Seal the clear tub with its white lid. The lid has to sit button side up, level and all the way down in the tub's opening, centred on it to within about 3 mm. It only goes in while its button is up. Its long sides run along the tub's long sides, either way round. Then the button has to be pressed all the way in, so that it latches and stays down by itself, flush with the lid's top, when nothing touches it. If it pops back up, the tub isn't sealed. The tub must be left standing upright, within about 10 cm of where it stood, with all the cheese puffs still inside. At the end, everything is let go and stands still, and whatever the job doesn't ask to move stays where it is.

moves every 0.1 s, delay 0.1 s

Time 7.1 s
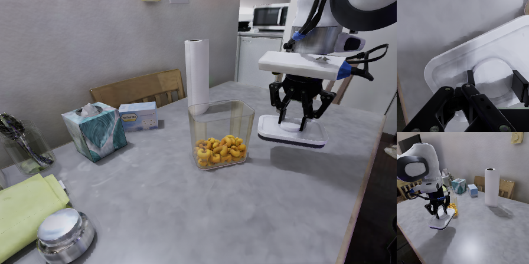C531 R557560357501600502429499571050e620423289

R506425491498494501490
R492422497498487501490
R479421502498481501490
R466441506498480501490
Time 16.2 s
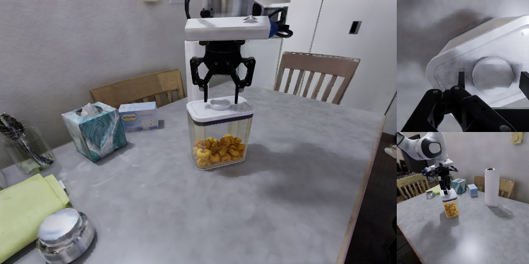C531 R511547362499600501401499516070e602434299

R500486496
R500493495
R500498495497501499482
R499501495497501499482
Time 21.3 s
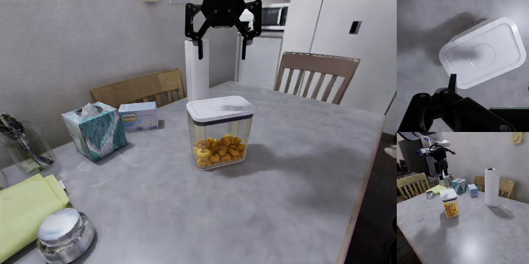C531 R511524361500600500401500517088e606429294

R501503501
R501503501
R500503501
R500503501
R500502501
R499502501
hold
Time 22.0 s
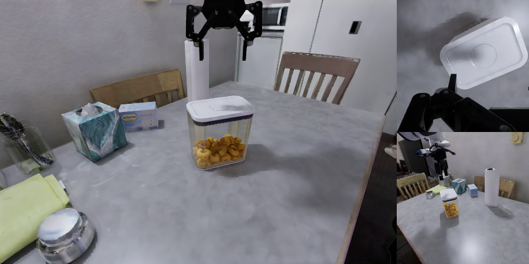C531 R511524361501600500401501517088e606429294

hold
hold
hold
hold
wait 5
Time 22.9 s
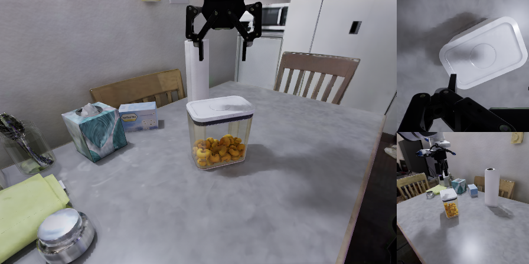C531 R511525361500600500401500517088e606430294

hold
hold
hold
hold
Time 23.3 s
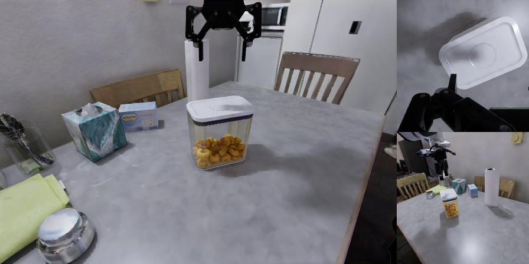C531 R511525361500600500401500517088e606430294

hold
hold
hold
hold
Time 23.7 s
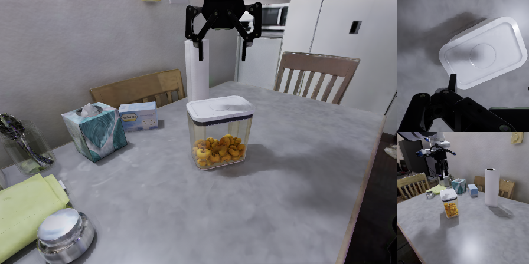C531 R511525361500600500401500517088e606430294

done
